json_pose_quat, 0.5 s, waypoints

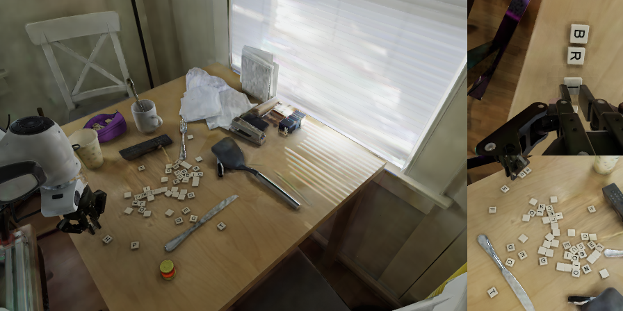R 233 198 35, -1 -1 -100, 87 50 -1, 17. Camera 352 -373 732, 33 63 -70, 88 -48 -1
{"arm": {"position": [0.233, 0.198, 0.035], "rotation": [0.000, 0.499, 0.866, -0.006], "gripper": 0.017}}

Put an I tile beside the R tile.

{"arm": {"position": [0.236, 0.199, 0.020], "rotation": [0.000, 0.522, 0.853, -0.003], "gripper": 0.000}}
